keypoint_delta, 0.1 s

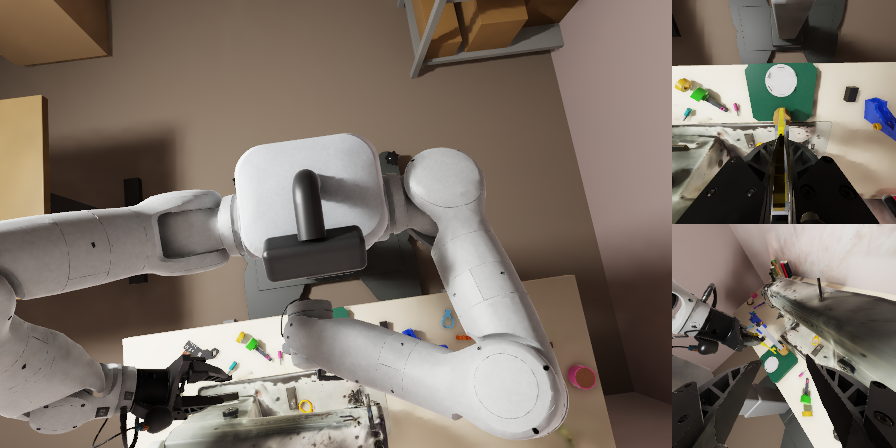R -219 786 -199, 79 60 -14, -45 41 -79, 60. L -33 909 -143, 3 97 -26, 99 0 12, 8. Camera 1047, 0 99 16, 100 0 0

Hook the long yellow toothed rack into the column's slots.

R500500500498502496502498504 L501500496492500498508500500
